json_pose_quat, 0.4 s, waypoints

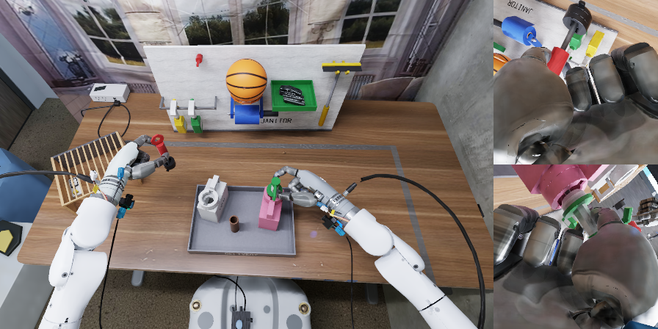R 499 -65 165, 3 86 -51, -100 6 4, 14, tips -52 -148 231, -53 -175 235, -27 -138 139, -6 -140 136, 14 -147 129. L 573 244 231, 49 -62 -62, 77 63 -3, 20, tips -58 141 236, -58 171 237, -27 136 142, -7 138 139, 12 145 130. Camera 152 3 853, 52 1 -85, 2 -100 -1
{"right": {"position": [0.499, -0.065, 0.165], "rotation": [0.348, -0.587, 0.640, 0.354], "gripper": 0.014, "thumb": [-0.052, -0.148, 0.231], "index": [-0.053, -0.175, 0.235], "middle": [-0.027, -0.138, 0.139], "ring": [-0.006, -0.140, 0.136], "little": [0.014, -0.147, 0.129]}, "left": {"position": [0.573, 0.244, 0.231], "rotation": [0.389, 0.380, 0.816, -0.196], "gripper": 0.020, "thumb": [-0.058, 0.141, 0.236], "index": [-0.058, 0.171, 0.237], "middle": [-0.027, 0.136, 0.142], "ring": [-0.007, 0.138, 0.139], "little": [0.012, 0.145, 0.130]}}

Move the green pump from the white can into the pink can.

{"right": {"position": [0.500, -0.064, 0.155], "rotation": [0.348, -0.583, 0.643, 0.355], "gripper": 0.000, "thumb": [-0.052, -0.148, 0.232]}, "left": {"gripper": 0.000}}
